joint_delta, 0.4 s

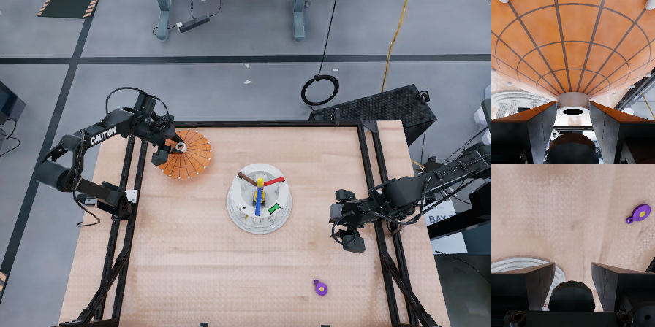R joints 21 55 39 -46 1 25, -79 -243 136, -15 45 -88, -98 3 18, 42. L joints 69 82 45 -37 38 66, 215 262 107, -2 -64 -77, 100 -3 -1, 36. Camera -265 1 1040, 41 3 -91, 1 -100 -2

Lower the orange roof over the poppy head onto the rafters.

R541546521489502563507 L465476533463490477464
